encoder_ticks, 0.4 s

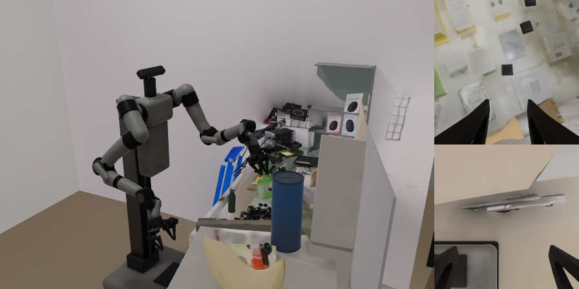R joints 47 30 15 -133 19 51 -3, 318 -282 -200, 50 1 -87, 0 -100 -1, 89. L joints -22 0 -8 -100 31 89 19, 620 88 82, 49 -13 -86, -26 -97 0, 36. Torso joints 629. Base. Camera 1265 -1455 825, -47 81 -34, 86 50 0
2588,2390,2222,533,2262,2633,2009,89,1794,2048,1953,906,2395,3061,2269,36,629,0,0,2048

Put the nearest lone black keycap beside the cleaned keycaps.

2588,2390,2222,533,2262,2633,2009,90,1793,2030,1953,967,2367,3021,2269,37,629,0,0,2048
